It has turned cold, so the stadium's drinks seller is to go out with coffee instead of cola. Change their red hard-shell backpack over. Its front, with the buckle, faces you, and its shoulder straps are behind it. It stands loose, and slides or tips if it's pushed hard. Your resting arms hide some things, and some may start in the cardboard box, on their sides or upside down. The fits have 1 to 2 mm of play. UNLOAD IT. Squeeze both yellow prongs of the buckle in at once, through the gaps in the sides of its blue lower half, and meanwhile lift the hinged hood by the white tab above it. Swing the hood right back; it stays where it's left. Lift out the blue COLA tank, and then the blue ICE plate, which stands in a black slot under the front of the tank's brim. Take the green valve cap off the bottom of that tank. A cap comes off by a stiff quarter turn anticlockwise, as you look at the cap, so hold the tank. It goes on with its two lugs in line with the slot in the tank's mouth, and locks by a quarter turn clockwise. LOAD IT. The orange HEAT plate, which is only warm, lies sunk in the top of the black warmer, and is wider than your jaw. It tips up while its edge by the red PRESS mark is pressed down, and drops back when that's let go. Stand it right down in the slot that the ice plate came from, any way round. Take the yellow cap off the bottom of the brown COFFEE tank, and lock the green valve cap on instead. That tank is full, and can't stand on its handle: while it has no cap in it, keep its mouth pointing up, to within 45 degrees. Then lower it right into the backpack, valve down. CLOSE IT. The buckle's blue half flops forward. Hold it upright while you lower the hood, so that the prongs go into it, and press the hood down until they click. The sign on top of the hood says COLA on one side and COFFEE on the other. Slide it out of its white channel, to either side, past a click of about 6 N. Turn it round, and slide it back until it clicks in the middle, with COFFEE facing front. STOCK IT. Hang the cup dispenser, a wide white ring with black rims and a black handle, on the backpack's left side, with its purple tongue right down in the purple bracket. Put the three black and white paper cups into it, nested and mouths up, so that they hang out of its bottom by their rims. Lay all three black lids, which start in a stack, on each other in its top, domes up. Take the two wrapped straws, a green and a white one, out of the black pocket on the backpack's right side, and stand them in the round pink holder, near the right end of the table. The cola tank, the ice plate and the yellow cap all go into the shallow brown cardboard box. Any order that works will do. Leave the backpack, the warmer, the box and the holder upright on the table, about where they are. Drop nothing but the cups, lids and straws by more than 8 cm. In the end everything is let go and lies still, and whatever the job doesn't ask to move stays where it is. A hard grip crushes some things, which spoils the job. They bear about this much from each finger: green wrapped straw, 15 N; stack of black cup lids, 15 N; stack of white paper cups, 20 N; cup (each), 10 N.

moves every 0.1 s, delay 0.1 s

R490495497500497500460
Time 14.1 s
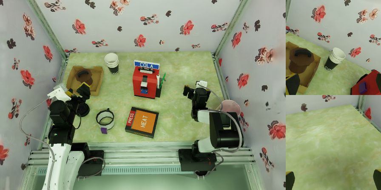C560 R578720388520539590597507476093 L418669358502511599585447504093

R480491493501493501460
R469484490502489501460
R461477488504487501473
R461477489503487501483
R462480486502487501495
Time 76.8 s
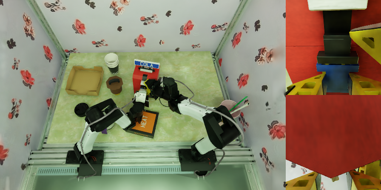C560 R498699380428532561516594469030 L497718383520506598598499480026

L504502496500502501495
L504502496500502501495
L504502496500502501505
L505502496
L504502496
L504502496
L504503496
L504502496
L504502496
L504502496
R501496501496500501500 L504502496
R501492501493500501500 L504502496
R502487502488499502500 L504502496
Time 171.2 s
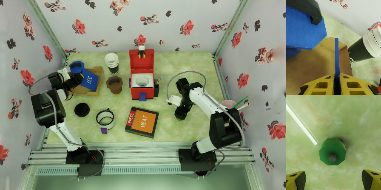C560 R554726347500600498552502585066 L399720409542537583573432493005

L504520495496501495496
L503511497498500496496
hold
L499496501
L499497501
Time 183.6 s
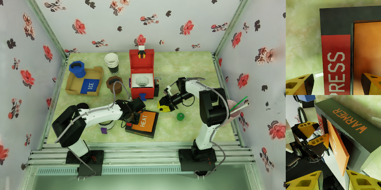C560 R518718350417548473554582482025 L477734342506596526597501475058

L499506500
L500504500
hold
hold
hold
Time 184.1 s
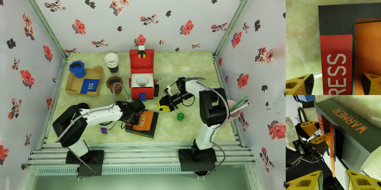C560 R518718350417548473554582482025 L477735342506596526597501476058

hold
R492504498
R485508496501500500500
R481509495
R486504500
R489500505504502502500
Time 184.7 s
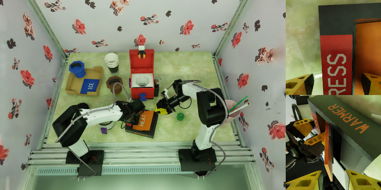C560 R514722346418549470555581481025 L477735342506596526597501476058

R490498506505502502500
R489497503504501502500
R489496502504501502500
R490496503504501502500
R491495504504501502500
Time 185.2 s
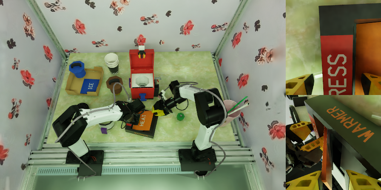C560 R510725346418549471555581481025 L477735342506596527597501476058

R490495503505501502500
R492494503505501502500
R495493504505501502500
R498494504504501501500
R499493504504500501500
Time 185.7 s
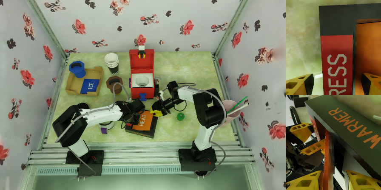C560 R508725346417548471554582480025 L477735342506596527597501476058

R499494503505500501500
R499494504505500501500
R499494503505500501500
R499494503504500500500
R500495502
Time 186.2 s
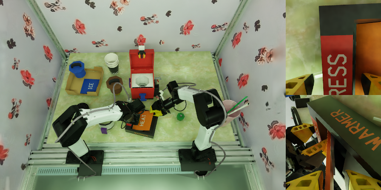C560 R508724346417548473553583483025 L477735342506596527597501476058

R500497501
hold
hold
hold
R500499500500500500475
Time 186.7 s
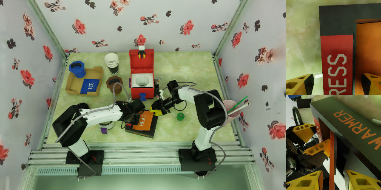C560 R508724347417549473554583484017 L477735342506596527597501476058

R500499500500500500475
R500499500500500500492
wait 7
L500490500
L500481499
L500466500
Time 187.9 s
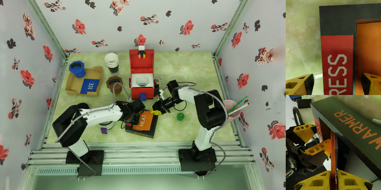C560 R508724347417549473554583483005 L477735342505596526597501476058

L501451501500501498500
L502449503502501497500
L495445505503504492500
L488445508504507490500
L487450508504508490500
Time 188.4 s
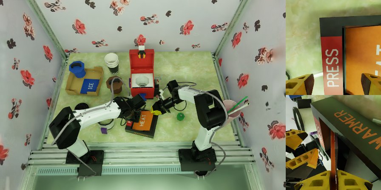C560 R508724347417549473554583483005 L477722342512596526596495473058

R500493500 L480455518507510487500
R500486500 L476462524509513485500
R500486500 L479471521509512487500
R499476500 L478479522512513487500
R498468500 L481484526514514485500
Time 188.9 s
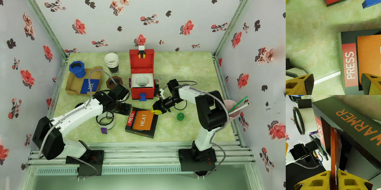C560 R508720347418551474556581484005 L467714349527592529592484465058

R497467500500500503496 L482485526514513485500
R498461499505499506496 L480480531519512484500
R498458499510497508496 L482476532523513482500
R498465498509497507496 L486476526521511484500
R499468501513495507496 L485472527525510484535
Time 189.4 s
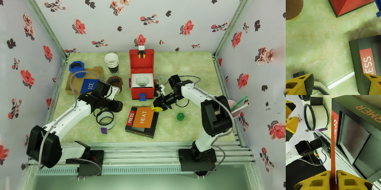C560 R508708347417551477554584494005 L455716357542583537587474459066

R500473503515492507496 L485468527528510483535
R501473505519490508496 L479466528531509483518
R501473507522489508496 L476463530534509484500
R503474508523489508496 L480461528536510485500
R504474511524489508496 L482460526538511487500
